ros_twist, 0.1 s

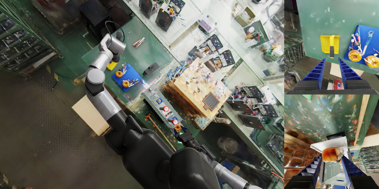R 265 -124 151, 22 50 -84, -91 42 0, 59. L 255 659 144, -2 18 -98, 18 -97 -18, 46. Camera 75 312 1058, 18 -4 -98, 71 -68 16

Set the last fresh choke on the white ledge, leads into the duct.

right_twist: {linear: {x: 0.004, y: 0.003, z: 0.003}, angular: {x: 0.01, y: -0.06, z: 0.02}}
right_gripper: {position: 0.040}
left_twist: {linear: {x: 0.000, y: 0.000, z: 0.000}, angular: {x: 0.00, y: 0.00, z: 0.00}}
left_gripper: {position: 0.046}
